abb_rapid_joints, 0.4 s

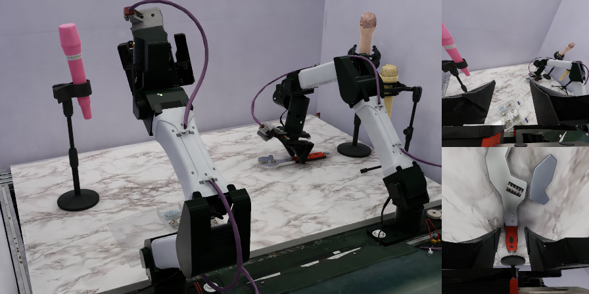R joints 4 133 110 -66 -11 -85, 447 -280 15, 0 19 -98, 100 -3 0, 53. L joints -1 33 58 -15 25 -14, 219 223 410, 89 -43 16, -45 -88 16, 78. Camera -772 567 671, 83 -40 -39, -43 -90 0
T_ROB_R: MoveAbsJ [3.6,133.4,109.8,-66.1,-11.5,-84.5], vmax, fine, tool0;
T_ROB_R: g_MoveTo 53.3;
T_ROB_L: MoveAbsJ [-1.0,33.3,57.8,-14.9,24.8,-14.2], vmax, fine, tool0;
T_ROB_L: g_MoveTo 78.3;

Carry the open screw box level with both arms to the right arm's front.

T_ROB_R: MoveAbsJ [4.2,133.4,122.3,-79.2,-12.3,-84.7], vmax, fine, tool0;
T_ROB_R: g_MoveTo 53.7;
T_ROB_L: MoveAbsJ [6.0,33.5,56.9,-29.3,45.6,1.7], vmax, fine, tool0;
T_ROB_L: g_MoveTo 68.3;
